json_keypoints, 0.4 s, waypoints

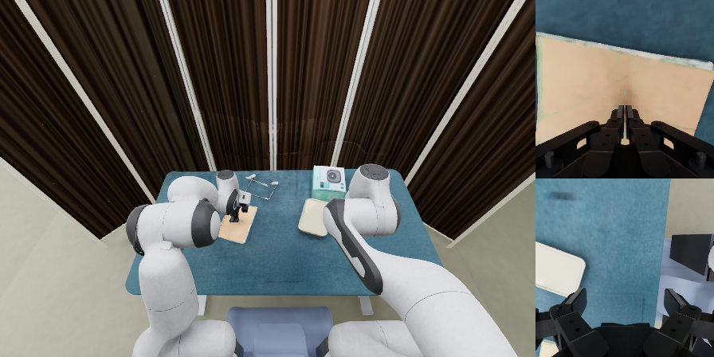R 335 -240 308, 2 0 -100, -100 -3 -2, 85. L 565 204 39, -2 -1 -100, -99 11 2, 3. Camera -84 12 1095, 65 2 -76, 0 -100 -3
{"right": {"points": [333.4, -240.2, 428.1, 387.9, -239.0, 309.0, 282.9, -241.9, 307.2]}, "left": {"points": [567.5, 204.6, 159.2, 553.5, 205.1, 39.4, 576.3, 202.5, 39.0]}}

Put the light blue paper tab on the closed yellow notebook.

{"left": {"points": [571.3, 205.9, 158.5, 561.9, 207.3, 38.5, 581.8, 204.9, 38.5]}}
